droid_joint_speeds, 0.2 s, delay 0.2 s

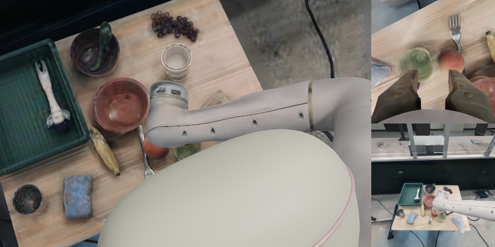R joints -30 41 79 104 -43 71 -90, 409 -58 142, 3 0 -100, 44 90 1, 49. Camera 122 33 1277, 27 -12 -96, -41 -91 0

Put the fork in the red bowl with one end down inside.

[0.09, 0.04, 0.05, 0.10, -0.08, -0.04, -0.02, 0.69]
